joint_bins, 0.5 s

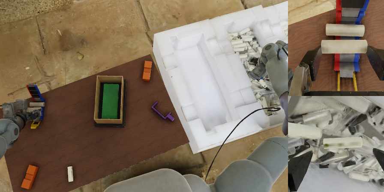R joints -13 30 -46 40 -42 34 -39, 453 -712 155, 13 -23 -96, 87 50 0, 90. L joints 145 33 -64 -84 -107 11 -3, 554 385 216, 49 -13 -86, -25 -97 1, 63. Camera 98 -5 1447, 29 -9 -95, -29 -96 0

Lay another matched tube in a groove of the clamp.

128 128 128 128 128 128 128 227 129 130 127 131 137 130 135 55
